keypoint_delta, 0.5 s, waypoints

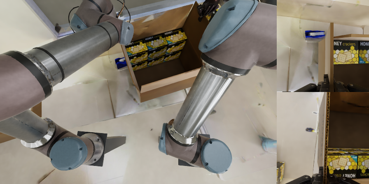R 348 637 651, -14 99 -4, -94 -14 -30, 5. L -121 633 504, 15 99 4, 94 -15 30, 5. Camera 1187, -3 95 30, 100 3 0

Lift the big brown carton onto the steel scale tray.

R506516502496500499505501502 L507516502495500498505499501
